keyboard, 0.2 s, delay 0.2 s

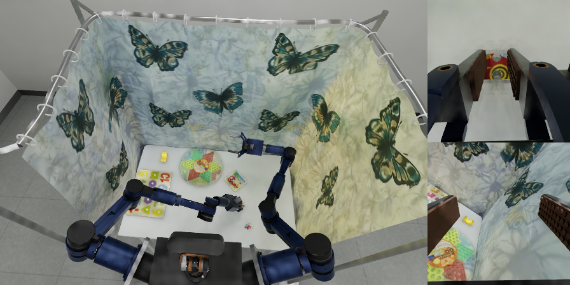R 102 1065 728, -99 1 17, 12 -66 74, 75. L 184 1352 492, 54 81 24, 40 1 -91, 22. Camera 1390, 1 82 57, 100 -2 0

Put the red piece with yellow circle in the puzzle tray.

L> w8 q1 x3
